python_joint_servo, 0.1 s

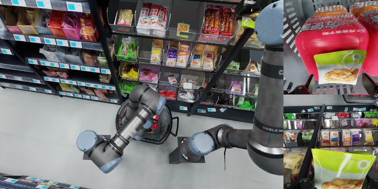R joints -68 -73 -53 -118 76 -153, 359 -380 1387, 48 -6 -88, 14 99 1, 77. L joints -128 -175 -116 47 101 -200, 333 -60 335, 46 -13 -88, 28 96 1, 88. Camera -171 -4 1775, 47 2 -88, 3 -100 -1
right.servo_j([-1.193, -1.276, -0.929, -2.062, 1.332, -2.678])
right.gripper.move(0.077)
left.servo_j([-2.240, -3.053, -2.018, 0.822, 1.759, -3.485])
left.gripper.move(0.088)

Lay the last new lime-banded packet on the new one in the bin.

right.gripper.move(0.076)
left.servo_j([-2.240, -3.068, -2.005, 0.824, 1.760, -3.485])
